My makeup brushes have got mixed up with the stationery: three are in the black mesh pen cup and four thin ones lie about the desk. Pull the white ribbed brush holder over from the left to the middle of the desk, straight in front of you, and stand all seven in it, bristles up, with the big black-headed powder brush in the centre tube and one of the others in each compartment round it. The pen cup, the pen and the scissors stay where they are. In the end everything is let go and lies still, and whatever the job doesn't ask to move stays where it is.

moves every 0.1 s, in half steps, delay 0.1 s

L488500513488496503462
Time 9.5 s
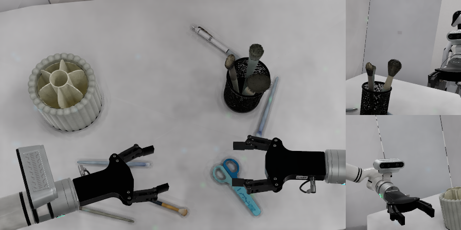C571 R525714301401514506509519598063e584677258 L493719300593517533536485408062e440678235

L475498525477492503462
L466498534473488509474
L461500538470486515493
L461500538474484519500
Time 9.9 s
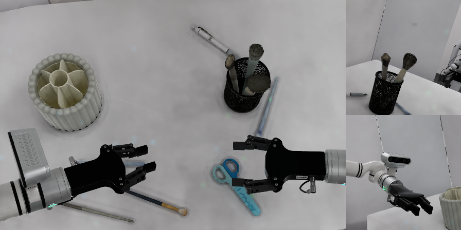C571 R525714301401514506509519598063e584677258 L488719306590526536543470415025e440678235

L462502536473482521500
L464502536475482521500e479496487
L466500536477480521500e473494491
L459500538481478524500
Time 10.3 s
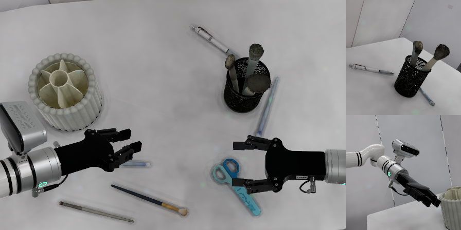C571 R525714301401514506509519598063e584677258 L481718314579546540558461429024e438678234

L460502536481480526500
L462500536483480526500
L463496540485478528500
L463498540485478526500e477482527
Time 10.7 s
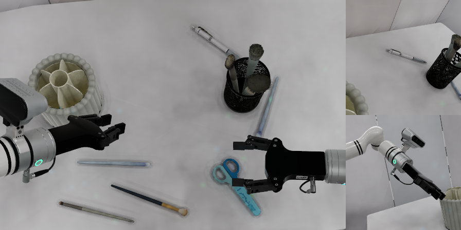C571 R525714301401514506509519598063e584677258 L472719322560567544578464449024e435676237

L463496540487478527500e474476535
L455496543487476529500
L461494544487478529500
L460494546487478527500
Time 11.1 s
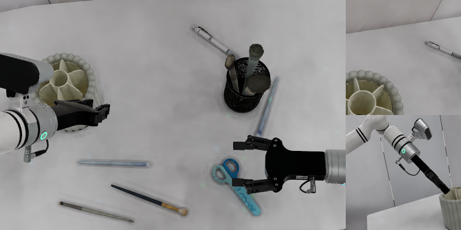C571 R525714301401514506509519598063e584677258 L465718329541580544590473466024e432672244

L458494547489476527500
L453494553489474525500
L458494551491478523500
L467492538494486517500
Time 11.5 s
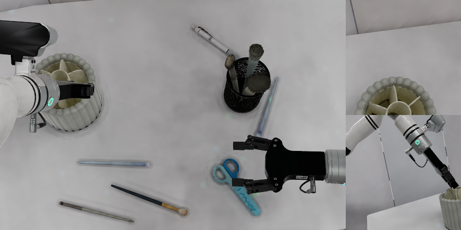C571 R525714301401514506509519598063e584677258 L454718340515590541599489488024e435665257

L476494531497490512500
L474496529497490510500
L479494528497492508500
L483494524499494506500
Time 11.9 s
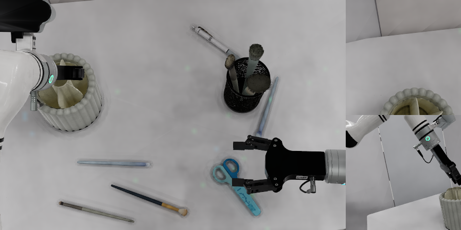C571 R525714301401514506509519598063e584677258 L450718345506592539600495495024e437660264

L486496518499494506500
L488498515498496504500
L490496513500498504500
L490494513500496504500
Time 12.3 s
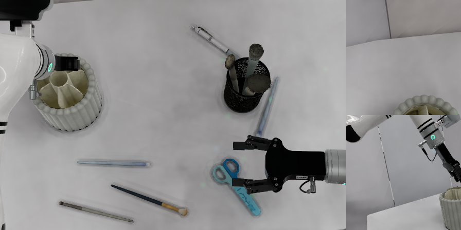C571 R525714301401514506509519598063e584677258 L447717348502593538600498498024e438656267

L490496513
L490496513500496504500
L493498509
L497498506
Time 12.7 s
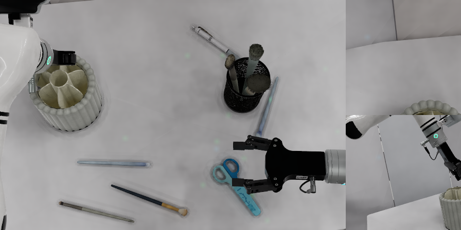C571 R525714301401514506509519598063e584677258 L446717350500593537600500501024e438654269

hold
hold
hold
L499514506
L499528510
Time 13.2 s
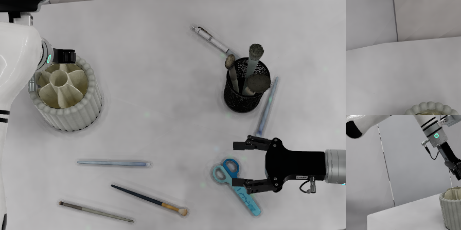C571 R525714301401514506509519598063e584677258 L445718351499593537600501501024e439654269

L501532506
L505526507
L505520507
L504514504
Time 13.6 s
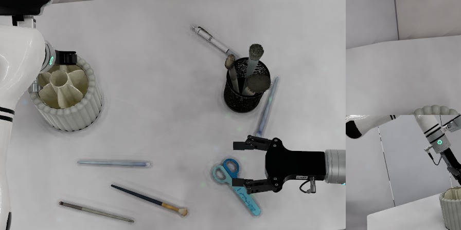C571 R525714301401514506509519598063e584677258 L445723353499593537600501501024e440654269

L502512502
L502514500
L504516498
L502516498
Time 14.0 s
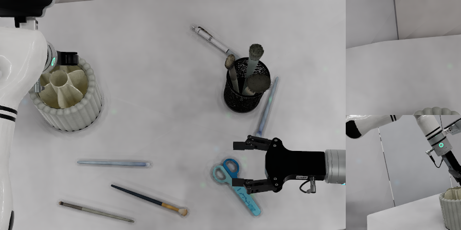C571 R525714301401514506509519598063e584677258 L445725353499593537600501501024e441655269

L502512498
L500508496
L500504498
L500504498
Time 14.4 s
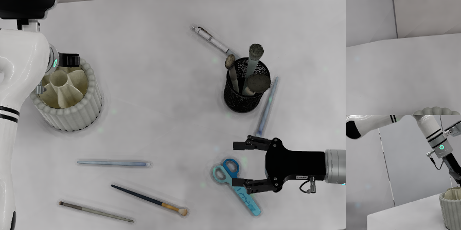C571 R525714301401514506509519598063e583677257 L445727353499593537600501501024e441655269

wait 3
R481522492499502488460 L500502498500500500476
R463546486501506478460 L500500500500500500476
R464538482500504486472 L500500500500500500488
R464536482498504484491
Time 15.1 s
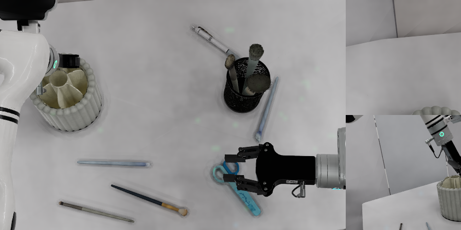C571 R521719300403523508512517598028e578680251 L445727353499593537600501501002e441655269

R460548483499506474500
R464542484501508478500
R469546486501510474500 L516490498500506500499
R463554486502510468500 L533482496500514500499
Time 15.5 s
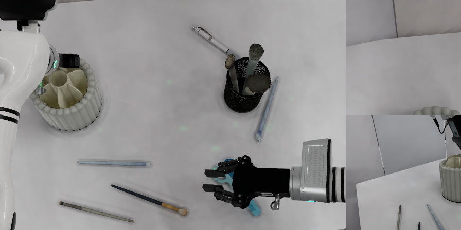C571 R512729296410542512519515597023e578681237 L446727352499593537600501500002e441655269

R473538489501508478500 L528484499500512498499
R483530492500506480500 L543492497500516498499
R479534491501506476500e509496473 L563496493500526500499
R479530489503504478500 L567498494502526498499
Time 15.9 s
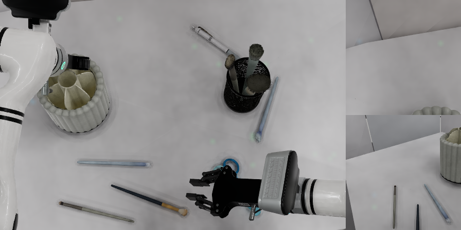C571 R506736294418555515525511596023e579681229 L453725351503593536599501489002e442655269

R487530492502506480500 L565498494502524498499
R481528494500506480500 L567498492500528500499
R483520494502504484500e510498499 L563498491500524500499
R486518496502502484500e510500503 L565496496500524498499
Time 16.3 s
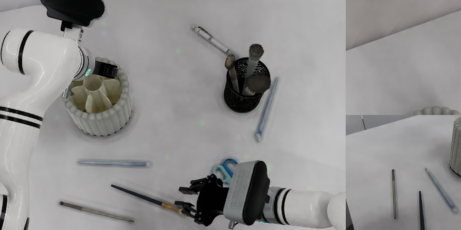C571 R502742291427566518530507595023e579681226 L466725350510593535595501470002e445656269

R491522495502502482500 L569498492500528500499
R488514499504502486500 L565496496500524498499
R486510498501502490500e505500511 L565496496502526498499
R488514497501502490500e508502515 L569496494502528500499
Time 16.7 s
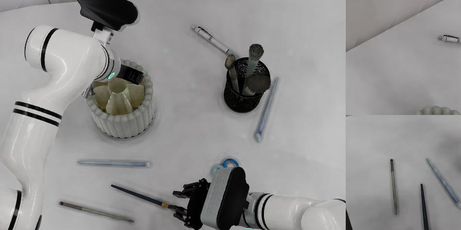C571 R499746290436574520534504594023e579681227 L480725348517593532587501451002e449655271

R490510499503500490500 L565496494500524498499e513482514
R494508499501500492500 L565496494500524498499e514480516
R492506499501502494500e508500517 L559494497502524500499
R492506497501500494500e514500520 L561492497502524500499
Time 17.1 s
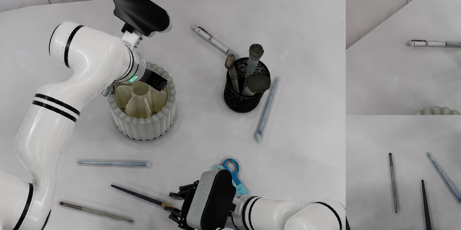C571 R497748290440577521535502594023e579681229 L492725346523593529577501436002e453653273

R498504500 L541496497500514498499
L530496498500510498499
Re522498521 L530496498500512500499
R500502498e529496528 L536494498502512498499
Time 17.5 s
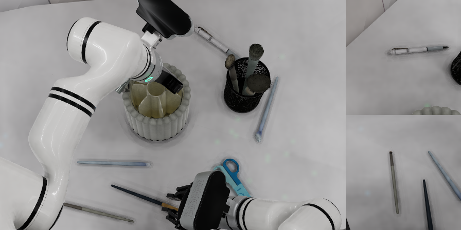C571 R497748289441578521535501594023e581681231 L498725345525593526571500429002e456651275

R502504502502498496500 L530494500502510498499
L522496499500508498499e505484509
Re527496529 L520496500500506498499e503484508
Re536492536 L513494506502504500499
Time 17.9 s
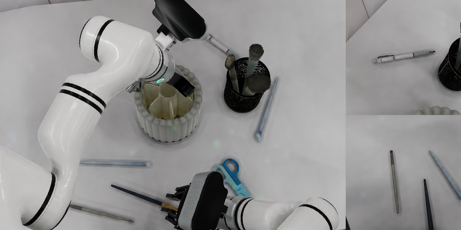C571 R496749289442579521535501594023e583681234 L504725344528593524566500425002e458649276

R504502502 L512494503502506500499
L516496502500506500499
L516498500500504498499
Re528492536 L514494502
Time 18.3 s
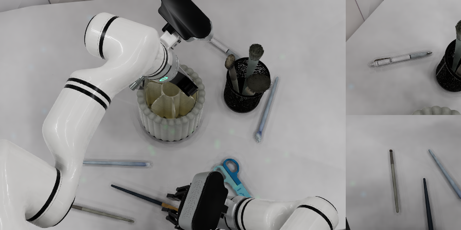C571 R497749290442579521534500594023e586680237 L506725344528593523563500423002e460647277

Re526492533 L508496501
R504502502 L504498500
L504498500
L504498500
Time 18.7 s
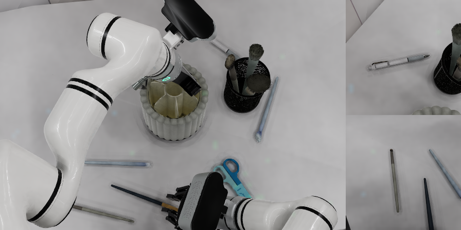C571 R497749290442579521534499594023e589679241 L507725344529593523563500422002e460647277

L502498502
hold
hold
hold
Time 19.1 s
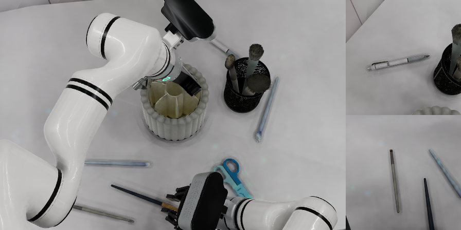C571 R497749289442579521534500594023e589679241 L507725344529593523563500422002e460647277

hold
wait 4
R500508500 L500504500
R500516500 L500506500
R500518500 L500506498
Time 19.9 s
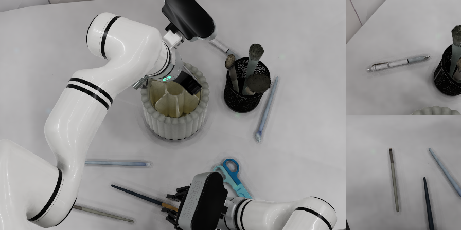C571 R497751290443579521535500594023e590679242 L507725345529593524563500422002e460647277

R496512500e508496519 L500506498
R496508500e510494521 L500506498
R502510502 L498508498
R502512500 L498510498
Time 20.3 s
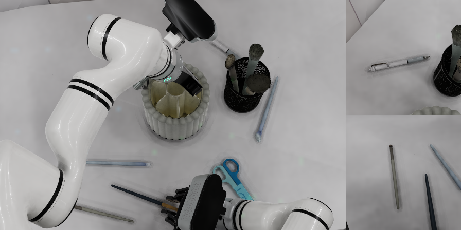C571 R497753289442579521535500594023e590679244 L507726345529593524563500422002e460647277

R500510500 L498510498
R498506500e506496517 L498508498
R496502500e508494519 L498506498
L498504500e496492504
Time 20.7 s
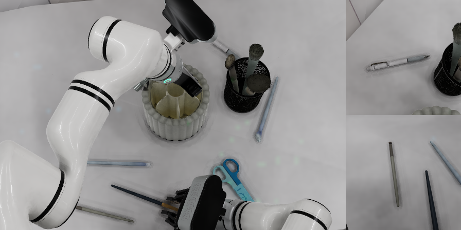C571 R497755289442579521535501594023e591678245 L507727345529593524563500422002e461647277

L498504498e496492504
L494502499
L496502500
hold
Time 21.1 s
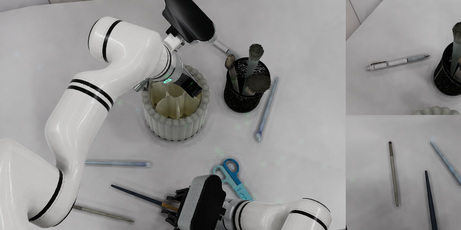C571 R497755290442579521534500594023e591678247 L507727344529593524563500422002e460647277

hold
hold
hold
hold
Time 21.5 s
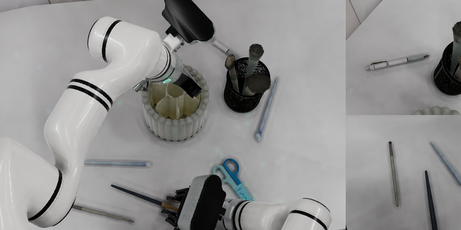C571 R497755290442579521534500594023e591678246 L507727344529593524563500422002e460646277

R500502500500502500477 L500502500500500502522
R500504500500502500477 L500502500500500502522
R498504498500500500489 L495478493500504500516
L487456486500506498500
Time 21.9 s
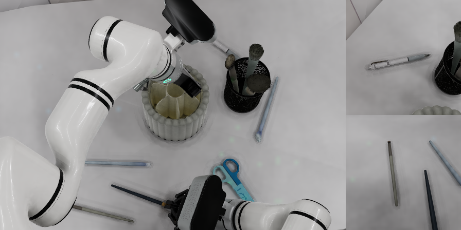C571 R497755290442579522535500594005e591678246 L507726344529593523562500422021e459646277

Re506494515 L465456476500510498500
Re508494519 L450466462500516498500
R504502502 L450476462500514498500
R504502500 L448488460500516498500
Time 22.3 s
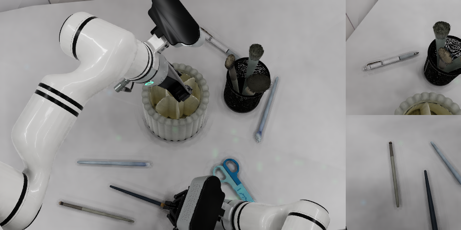C571 R496755289442579522535500594005e592678248 L502718338533592521554500416023e448649275

R502502500 L447500453498520496500
L442504449498518496500
L461502469500510498500
Re506494515 L463514470500512498500
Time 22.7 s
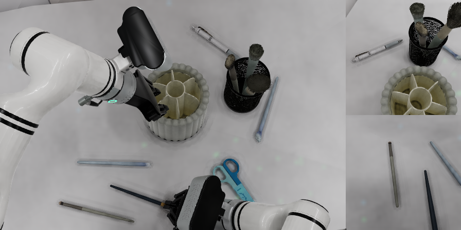C571 R496755290442579522535500594005e592677248 L492717329537591517542499409023e437653269

Re508494517 L459522459500518496500
L445530451498518496500
L465520470498512496500
L467522470498510496500
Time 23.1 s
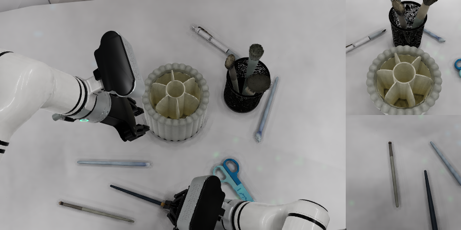C571 R496755290442579522535500594005e593677250 L484721321541590512530499405023e430656263

L462526461500518496500
L449536454498518498500
L465524470498510498500
L467526470498512498500
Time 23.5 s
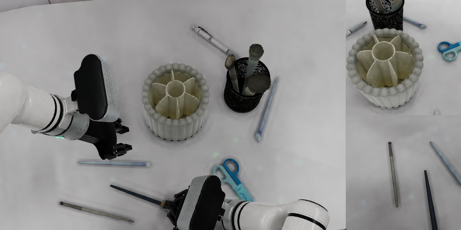C571 R496755290442579522535500594005e593677251 L477727314545589507518499402023e425658258

L462532463500518496500
Re505494513 L451540454498518496500
Re505494513 L468526468498510498500
R502488498500492496496 L469526470498510498500
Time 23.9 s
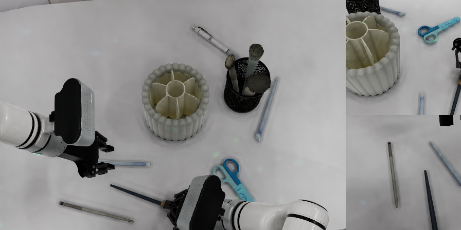C571 R496755290442579522535500594005e593676253 L469734306547588501506498400023e422660253

R502474500503488492496 L464532464500518496500
R498462504505484491496 L453542454498518496500
R491468505504490496496 L471526470498512498500
R490462515504488496496 L471526470498510498500
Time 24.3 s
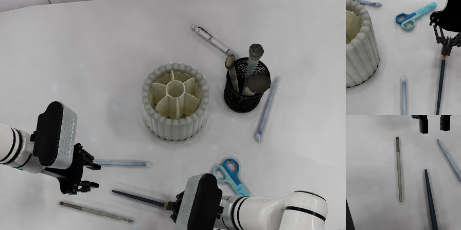C571 R497751289446582518526496596005e593673259 L462740299550587496493499400023e420660251

R491452521505482493496 L464534464500518496500
R484438530507478493496 L453542454498518496500
R488458519505484495496 L471526472500510498500
R486456531504484496496 L484514486500506500500
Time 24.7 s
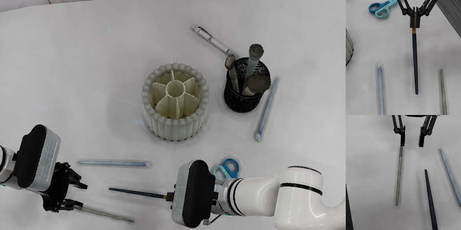C571 R497744293449585514515493599005e592669269 L455746292551586491482500402023e420660251

R487446541505480495496 L486514486500508498500
R485436557509480493496 L482516482498508498500
R488458535504486496496 L491508491
R488458535504486496496
